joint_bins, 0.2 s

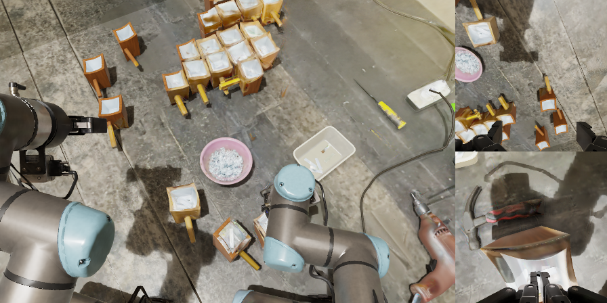R joints 77 -120 145 -115 -90 -120, 268 -143 116, 0 0 -100, -96 -30 0, 7. L joints 73 -126 111 -104 -81 -15, 379 284 443, 50 0 -87, -1 100 0, 88. Camera 29 4 1024, 45 -3 -89, -2 -100 2

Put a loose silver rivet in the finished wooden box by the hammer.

128 128 128 129 128 128 59 128 128 128 128 128 128 255
